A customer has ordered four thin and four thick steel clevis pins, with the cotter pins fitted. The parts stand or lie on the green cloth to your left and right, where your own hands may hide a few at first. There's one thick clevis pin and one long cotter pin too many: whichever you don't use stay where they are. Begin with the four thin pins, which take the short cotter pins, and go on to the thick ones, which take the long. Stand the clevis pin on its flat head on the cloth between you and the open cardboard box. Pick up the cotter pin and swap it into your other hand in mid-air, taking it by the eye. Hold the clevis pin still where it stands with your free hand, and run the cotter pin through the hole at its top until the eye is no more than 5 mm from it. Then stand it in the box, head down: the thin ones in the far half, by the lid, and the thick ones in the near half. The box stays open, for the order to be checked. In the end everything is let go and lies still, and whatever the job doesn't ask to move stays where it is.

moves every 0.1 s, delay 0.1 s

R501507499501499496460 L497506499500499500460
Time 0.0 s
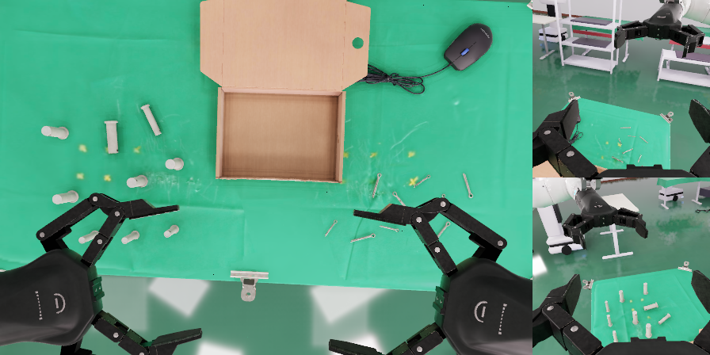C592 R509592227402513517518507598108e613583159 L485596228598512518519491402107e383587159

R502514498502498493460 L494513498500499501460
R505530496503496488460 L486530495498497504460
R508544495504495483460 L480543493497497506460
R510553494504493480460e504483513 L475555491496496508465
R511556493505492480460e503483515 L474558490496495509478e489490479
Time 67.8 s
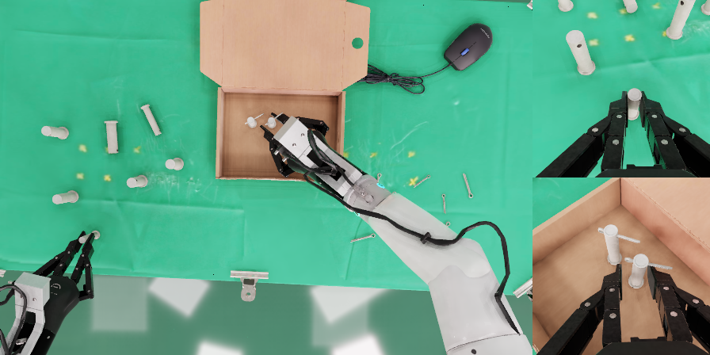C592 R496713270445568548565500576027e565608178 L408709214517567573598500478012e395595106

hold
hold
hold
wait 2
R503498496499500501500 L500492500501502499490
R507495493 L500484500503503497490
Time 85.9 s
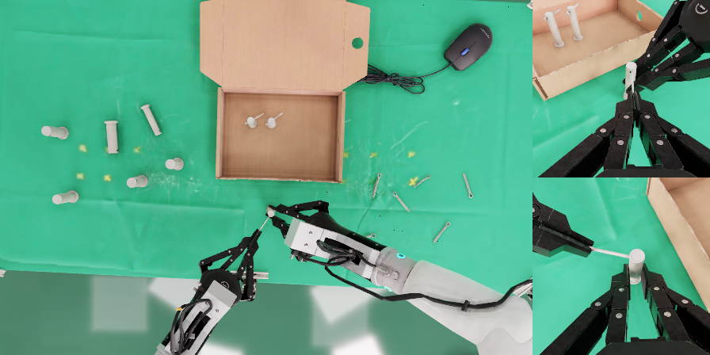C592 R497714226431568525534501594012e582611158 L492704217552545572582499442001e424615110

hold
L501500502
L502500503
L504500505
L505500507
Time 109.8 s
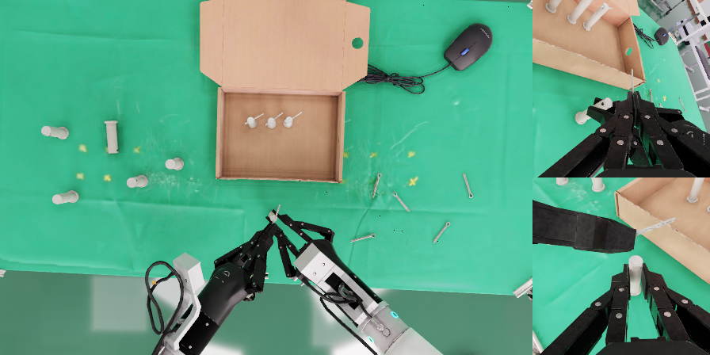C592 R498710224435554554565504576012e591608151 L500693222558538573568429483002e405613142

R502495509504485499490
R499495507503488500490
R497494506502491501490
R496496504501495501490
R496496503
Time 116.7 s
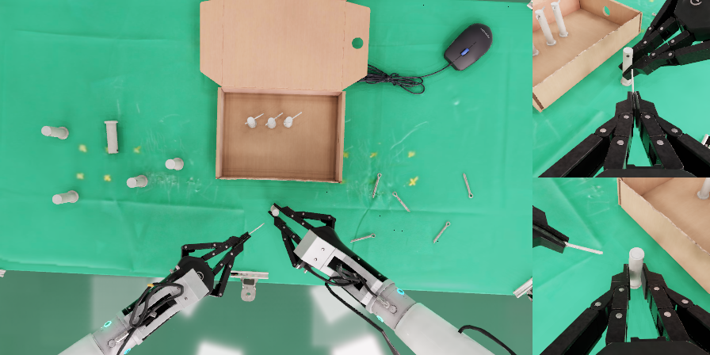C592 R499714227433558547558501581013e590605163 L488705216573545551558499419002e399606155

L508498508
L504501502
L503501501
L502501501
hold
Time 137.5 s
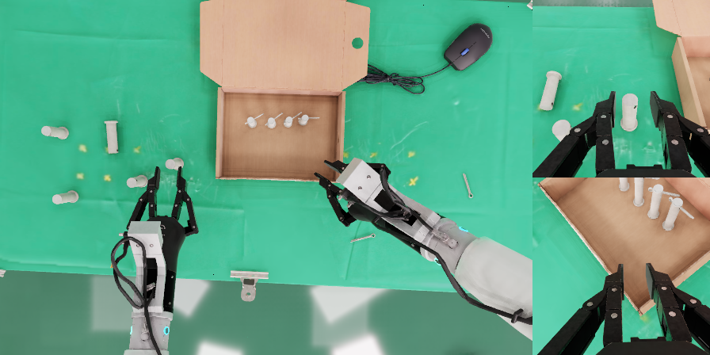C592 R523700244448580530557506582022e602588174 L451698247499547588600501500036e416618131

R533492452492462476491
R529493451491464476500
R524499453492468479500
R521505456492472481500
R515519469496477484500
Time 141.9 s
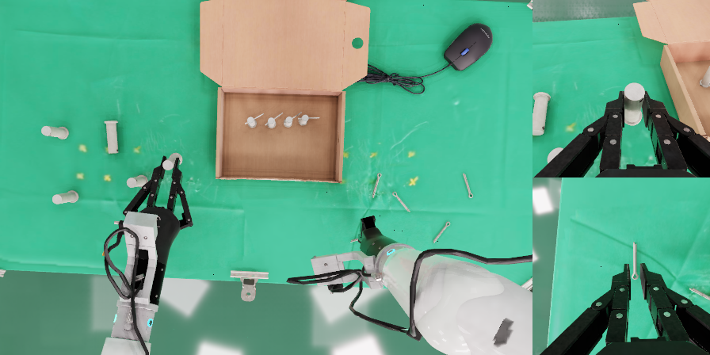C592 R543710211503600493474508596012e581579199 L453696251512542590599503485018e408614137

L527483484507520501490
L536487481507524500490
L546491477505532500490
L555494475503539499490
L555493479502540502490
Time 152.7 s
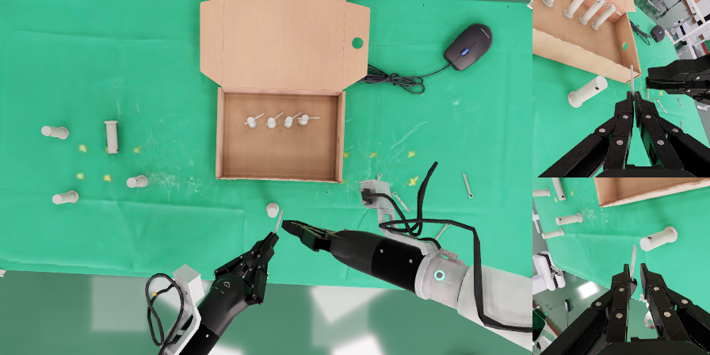C592 R506691223430569515569572492012e603592166 L500693217558536573568430480003e406613140

R501526497527474492500 L488506492509506513498
R497525497531470492500 L484507490511507516498
R496524500532469491529 L479510488515510521498
R494524498532469491529 L477512486518513526498
R490525500532471491520 L476513486516512525498
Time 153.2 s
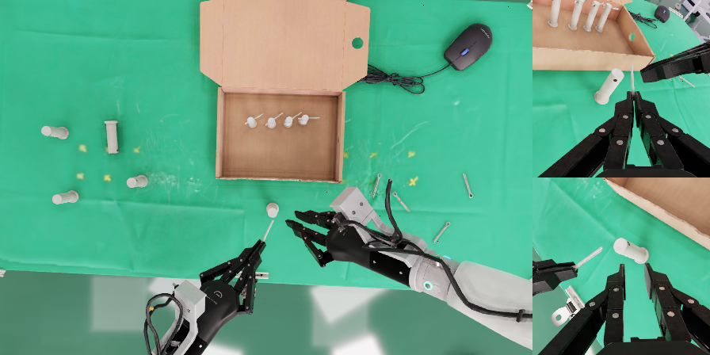C592 R507703224431571518562543565028e597600163 L493697213557539572581460457003e404612137

R487527502531473491505 L477513486514511522498
R479523503522482494500 L482512490510508517498
R473517507515490497500 L488511494507505513498
R478509506508495499500 L496509499503503508498
R486504502 L501509502500501504498
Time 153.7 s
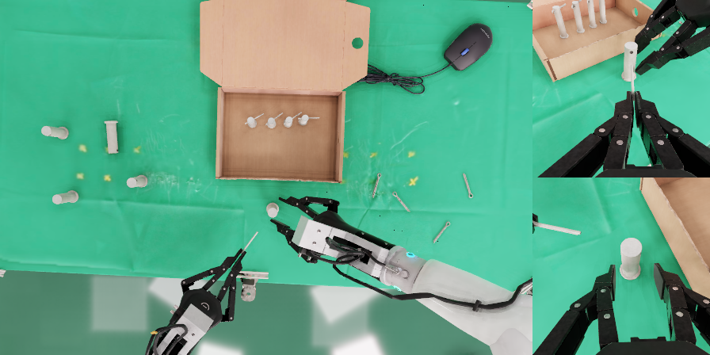C592 R500713227432569524535501594040e587608160 L485703208555544571580498440003e402610134

R495502502501500501481 L503503504
R499501502501500500481 L502499504
R500500500500501500465 L501498503
R500501499500500500475 L500498503
R502502499499500500482 L500498503
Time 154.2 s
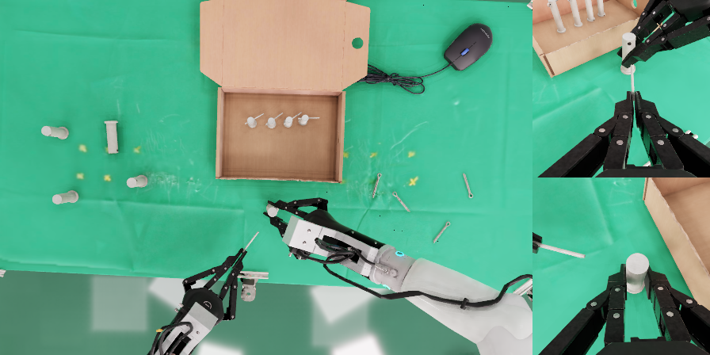C592 R497713227431568525534500594018e584610161 L485705208554546571579500439003e402611134

R502502499500500499482 L500499502
R502502499500500499482
R502503499
R502503499
R501503499
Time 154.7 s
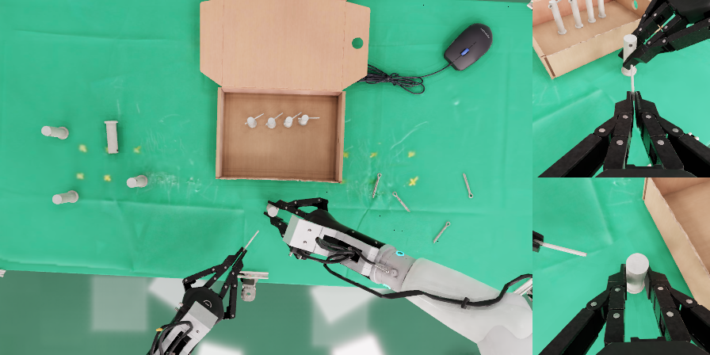C592 R497713227431568525535500594018e584610161 L485705208554546571579500439003e402611134

R502503499
R502503499
R502503499
R502503499
R502503499
R502503499
R502503499
R502503499
R502503499
R501503499
R501503499
R502503499
R502502499 L504499504501499500498
R501502499 L508499508
R501502500 L512499511500498499498
L513498513499497499498
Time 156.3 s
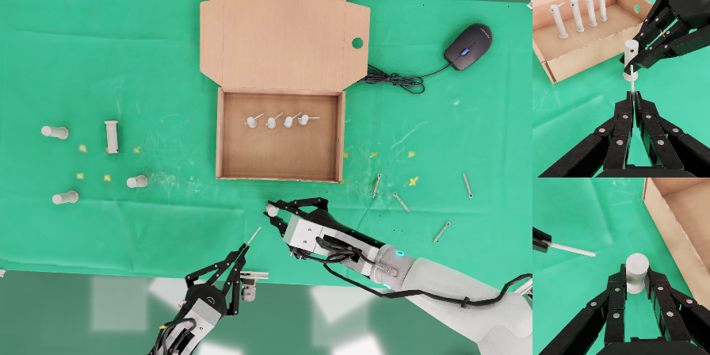C592 R497713227431568525535501594019e584610161 L487705211553545572580501440003e404612134

L512498511
L509500506
L503501502
L501500501
hold
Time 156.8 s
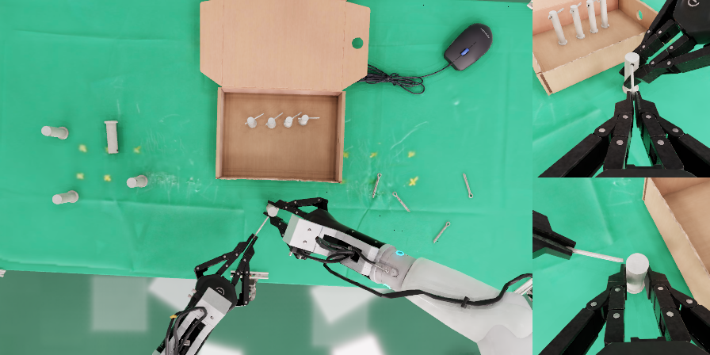C592 R497713228431568525535501594019e584610161 L490704215552545573582500442003e406613135

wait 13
L500500501
L501500501
hold
L501500501
hold
L501500501
L502500501
L502500502
L502500502
L501500502
L501500501
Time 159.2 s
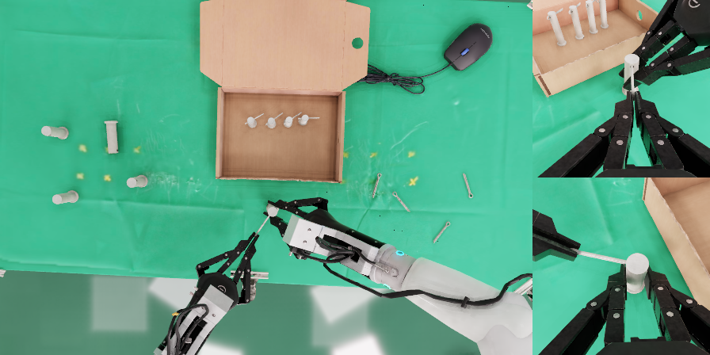C592 R497713228431568525535501594019e584610161 L491704216552545573582500442003e406613135

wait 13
L501500502
L502500503
L504500506
L506500507
L507499509
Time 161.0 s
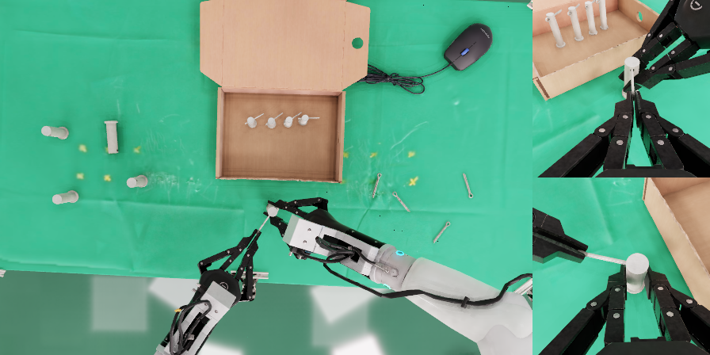C592 R497713228431568525535501594019e584610161 L492704218552545573582500442003e407614136

L507499509
L506500509
L507500509
L506500509
L506500509
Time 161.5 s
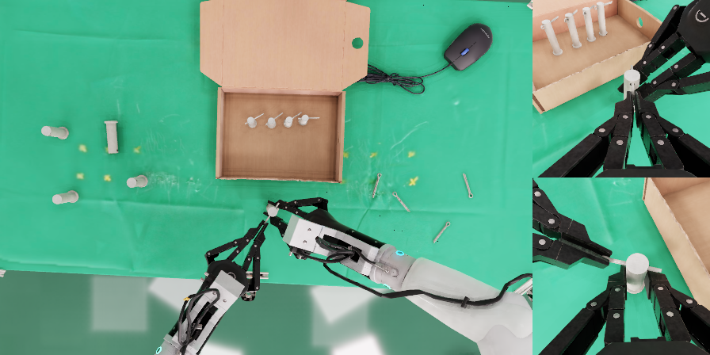C592 R497713228431568525535501594019e584610161 L495704222552545573582500442003e409615138

L505500506
L503500505
L501500502
hold
hold
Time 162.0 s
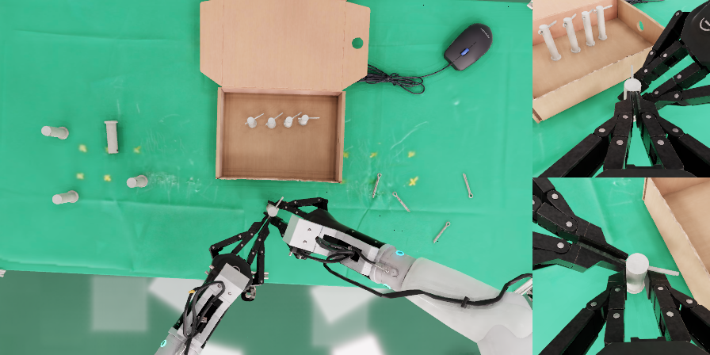C592 R497713228431568525535501594019e584610161 L497704224552545573582500442003e410615139

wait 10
L500500500500500500514
L500500500500500500509
L500500500500500500505
hold
hold
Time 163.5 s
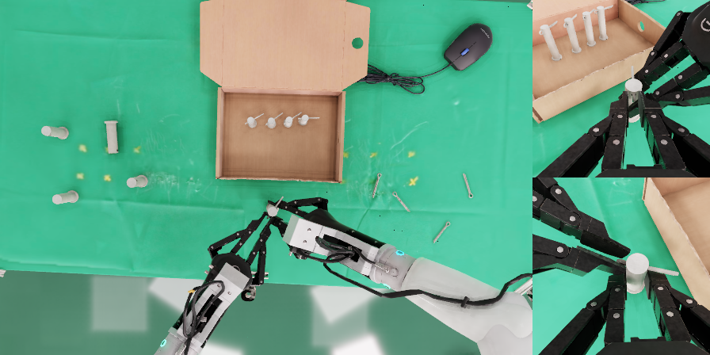C592 R497713228431568525535501594019e584610161 L497704225552545573582500442011e410615139

hold
L499500498
L498499496
L495499493501501499500
L493499491
R501494499500499500490 L483497488501503500500
R501486499500497501490 L475493484502503499500
R499470503497499504490 L453494494503501502500
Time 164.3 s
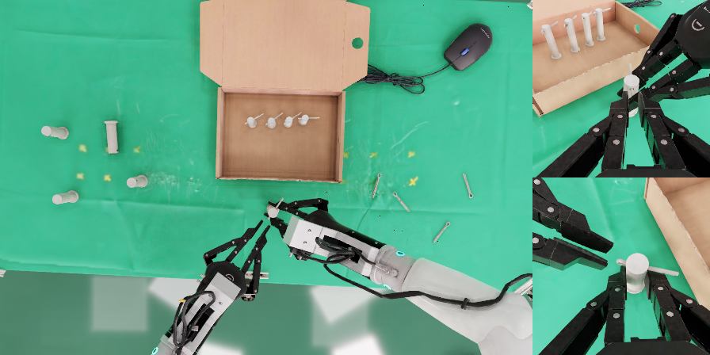C592 R497713226431569524533501594019e585609161 L494702220555542572581498441011e406613139

R496456511494503507490 L439493505502498502500
R492459526492511508490 L431493515502496503526
R489469537488518507490 L431493521502496503526
R481480550494517505490 L433492524501497503517
R476486561501515502490 L433491525500498504505
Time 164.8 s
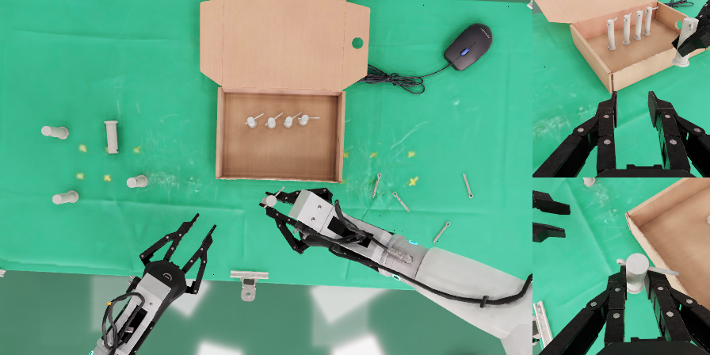C592 R495700235429566525549521585018e589605166 L465698224550541576584499445034e395605140

R472496559509509498490 L432490526500498504500
R471501554516502493490 L431491526500498504500
R478514535511503493490 L443496524498498504500
R482522520507504494490 L455499522498499504500
R488521507502504496490 L476505516497500503500
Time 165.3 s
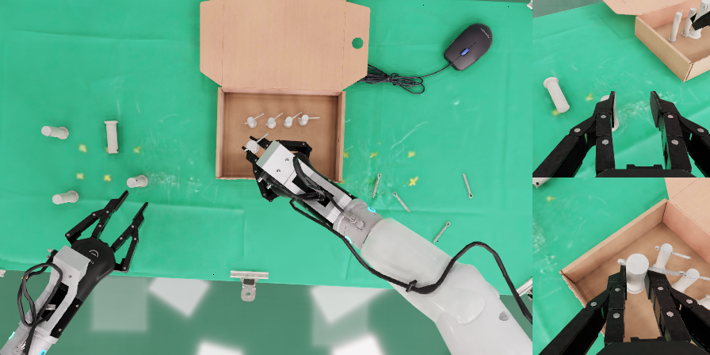C592 R487705260440567545562503578018e577608172 L435696235545546576586500449037e386596146

R489516500500504498490e485503504 L491510511497501502500
R492508502 L501506505
R493503503 L501502503
R494497505
R495496503
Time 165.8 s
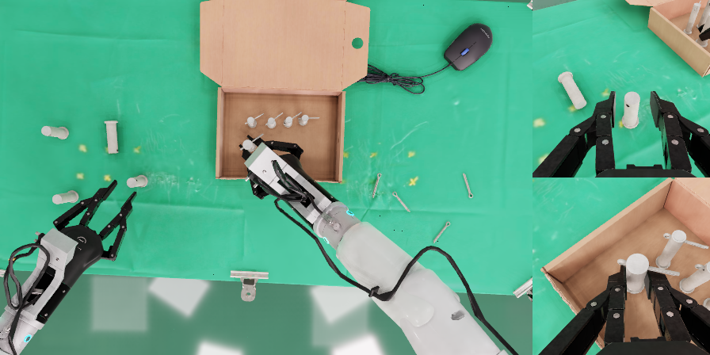C592 R485713260445569548565499576019e570610173 L431698238544549575586500449037e386595150

R496496501
R496496501
R496496502
R496496502
R497497502
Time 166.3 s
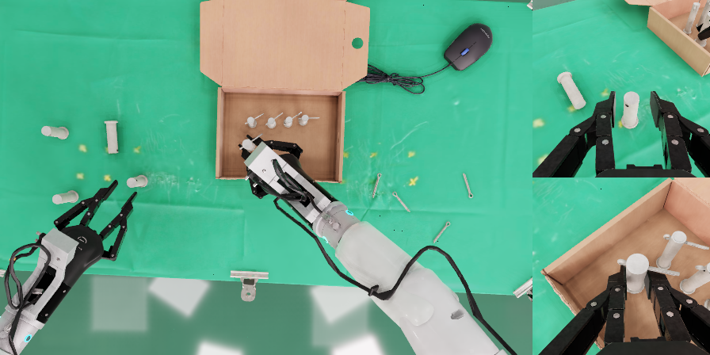C592 R485713260445569548565500576019e570610173 L431698238545549575586500449037e386595150

R498497502
R499498501
hold
hold
hold
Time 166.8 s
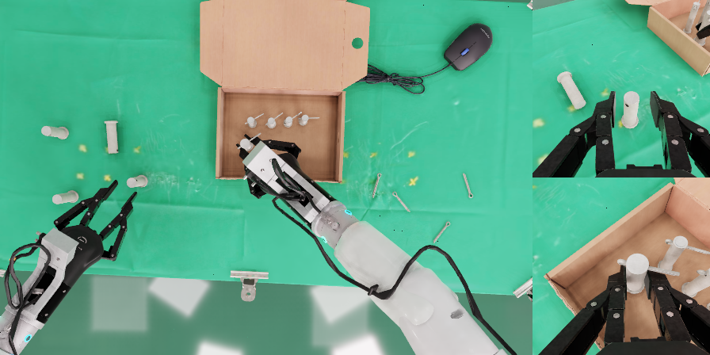C592 R484712260445568548565500576019e569610173 L431698238545549575586500449037e387595150

R501501500 L501506502
R500503500 L502512504
R500504500 L508518508
R498503499 L512523510
R498503497 L513517508
R498503497 L515510504
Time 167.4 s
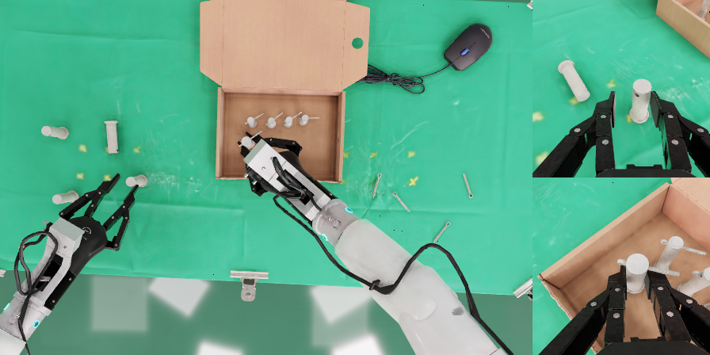C592 R485713261445568548565499576019e568610173 L430707242544550575586501449037e394603152

R499503497499500501520 L510505500500501499485
R498502497499500501520 L506502498500500500485
R499502496499500501517e502497504 L503500498500500500468
R499503495499500500505e503497504 L497499500500499500475e501501499
R503502500 L496500500500499500482
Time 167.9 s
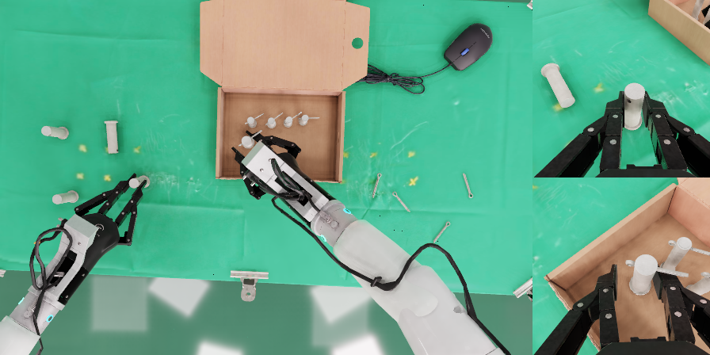C592 R484713260444568548565501576037e568610174 L434709242545550574586500448018e399607153

L498500500500500500482e503503499
L500500500500500500482
R500501498
hold
L498500500
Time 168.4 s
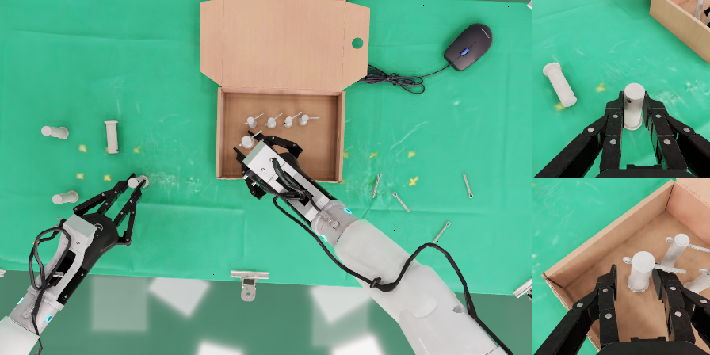C592 R484713260444568548565501576037e568610174 L434709242545550575586500449018e399607153

hold
hold
hold
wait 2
R503498497 L500491500503500499490
R506495494500499501500 L500483500505499498490
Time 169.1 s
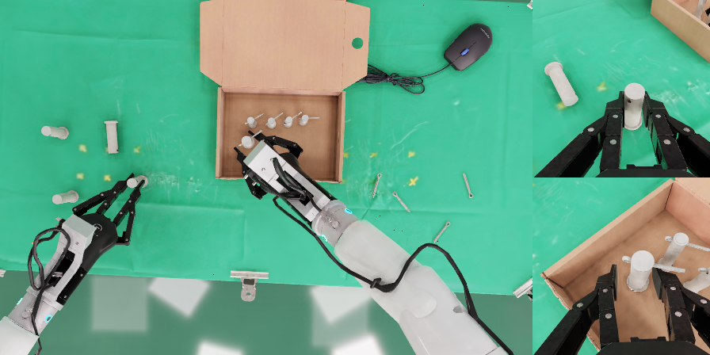C592 R484713260444568548566501575037e569609174 L433708242544549575586500449018e398607152

R512494492499497500500 L513478497507498497490
R514496489497497501500 L524476494509498497490
R517493487498492498500 L542485488507498496490
R518490486497489497500 L557493485505498495490
R526480485501481493500 L571498481502497494490
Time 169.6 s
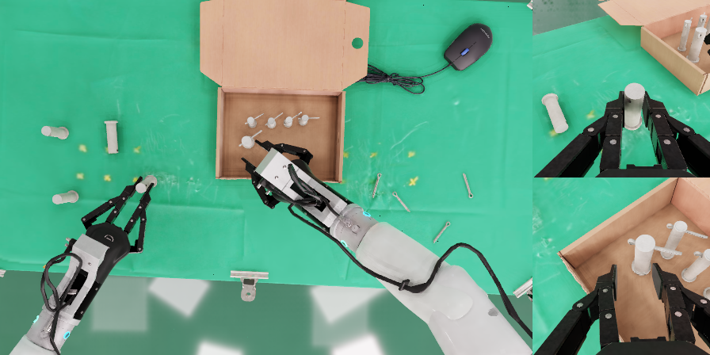C592 R489709254440569540558503581037e578606175 L444699241543537582587506451018e399608146

R531469486503477491500 L571501482501496496490
R539472490508473487500 L571502481499496496490
R543478494512469483500 L571502481497496497490
R548487492513464479474 L572501482495496497490
R551492492515458477474 L572502481493497497490
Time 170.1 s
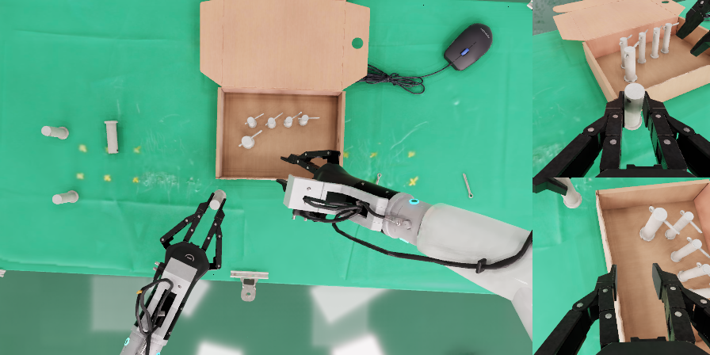C592 R505699246442579519511484598033e589592184 L477699233539535585590505456018e411616137

R552495493513458477482 L561507484491498498490
R550497492511459477500 L550511487490498498490
R550497491508459477500 L527514494492497500490
R550497490506460478500 L514515497493496501490
R550502491503466480500 L506511499496497501490
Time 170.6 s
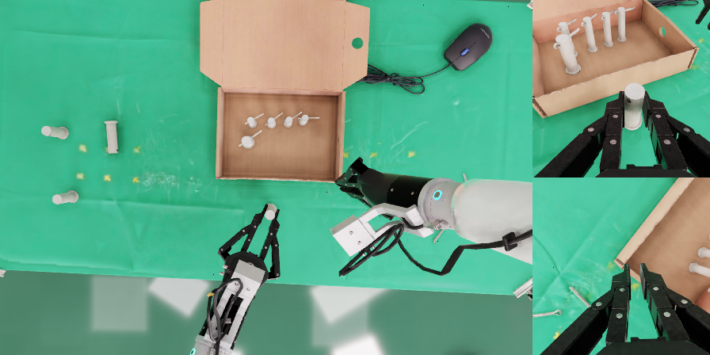C592 R533698240471596502432478570011e587578195 L498705228535547581592502460018e423620131

R549507489501472481500 L507506499
R533519492501478485500 L505503499
R517528496502481489500 L504498501
R504528497501487493500 L504496503
R498523495500491496500 L503496502
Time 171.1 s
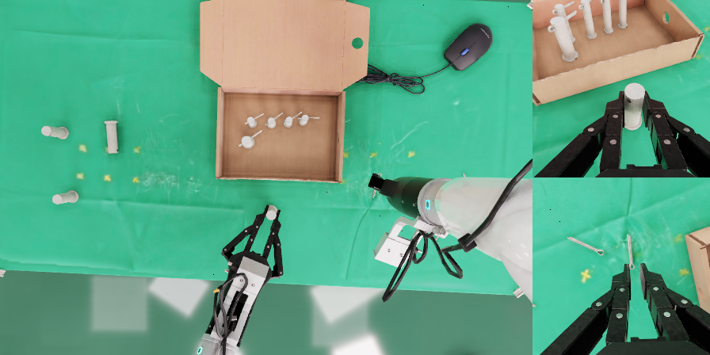C592 R551706238498600500406498534011e581576200 L499709227533550580592501462018e426621130

R496512498501496499500 L503496502
R498505497 L503496502
R501502498 L503497502
R502502499 L502498501
R501502499
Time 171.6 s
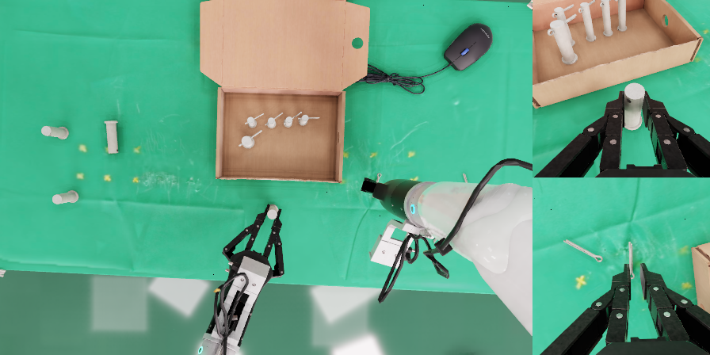C592 R550710237500600501404500529011e578579200 L499708228533550580592500462018e426621130

R501501499
hold
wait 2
R500508500 L500501500
R501515500 L500503500
R499519498 L499504500
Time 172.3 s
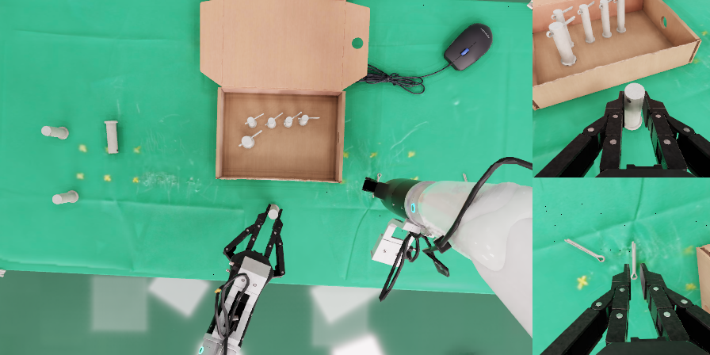C592 R551712237500600501404500528011e577580200 L500708228533549580592500461018e426621130

R497519498 L499503501
R496513499
R495507499 L500501500
R496503500 L500501500499500500515
R497502499 L499501500499500500515e497500506
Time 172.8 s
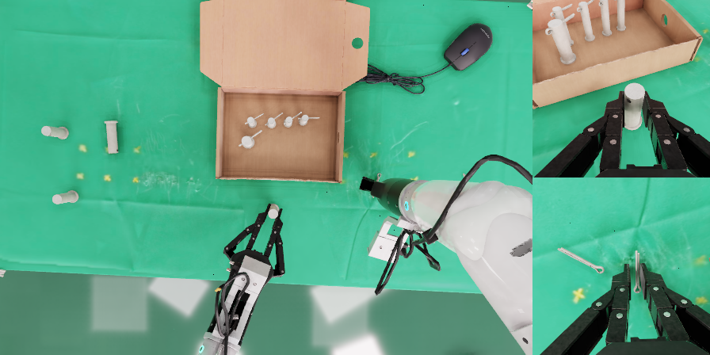C592 R552718237501600501404500528011e573584199 L500708228533549580592501461019e427621131

R498502500 L498501500500500499513e497500506
R498502500 L496502501
R498502500500500500489 L498502500
R498502500500500500489
hold
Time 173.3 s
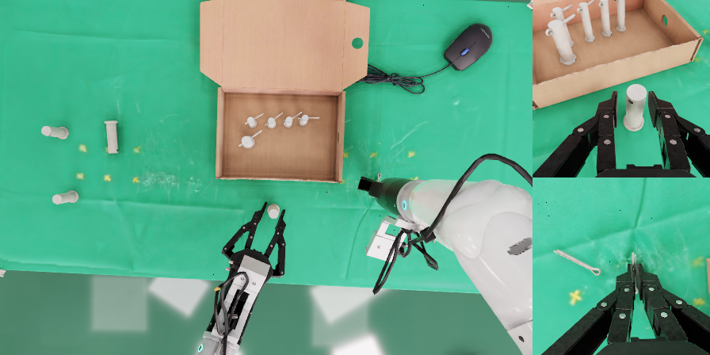C592 R551719237500600501404500528004e573584199 L500709228534549580592500461032e426621132

R501501499
R501501499
R501502499
R501502499
R501501499
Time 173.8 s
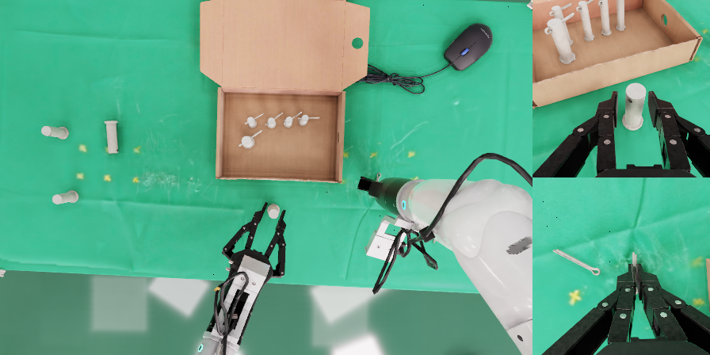C592 R551719237500600501404500528003e573584199 L500709228534549580592500461032e426621132

R501501499
R501501499
R501502499
R501502499
R501501499
R501501499
R501501499
R501502499
R501502499
R501501499
R501501499
R501493499499501500498 L500497498
R501485499498502501498 L499495496501501499500
R492474499500515503498 L496490491501501496500
R483468499502527505498 L493486486501501495500
R479473496502536506498 L492483483499500489500
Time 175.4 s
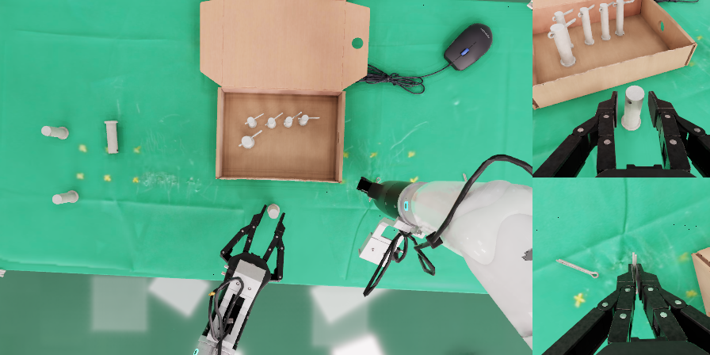C592 R547712235497600499410498543003e576581199 L499705226536547581592496461032e423620132

R481479496501545505498 L493483481497499484500
R479484494498548504498 L491485484494497481500
R478487493495550505498 L493486486490496477500
R478490493491550506498 L495487488488497477500
R479491493488547507498 L495487491488497478500
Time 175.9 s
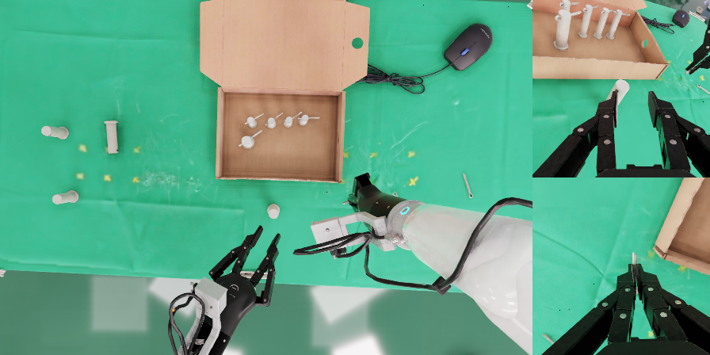C592 R536703232489599501474496597003e583580197 L498697218548541578585458470032e412616132

R478491493485546509498 L496488493490498481485
R476491493484546512498 L498490493491499484485
R477491493483547513498e508511489 L498493496494499489490
R480492492482546514498 L498495498496500493500
R480493490481546516498 L500497499498500497500
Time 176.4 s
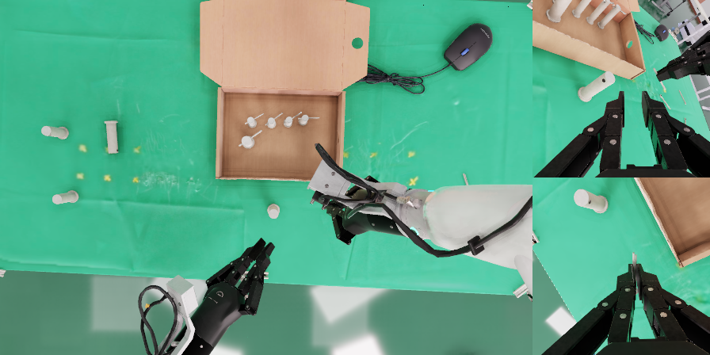C592 R523698229467594492554526580003e584583194 L497693214557537573568429483019e404612136

R480493491481547517498
R479492491481547517498
R478492489482547517498
R475495488484540515498
R474498486487533513498
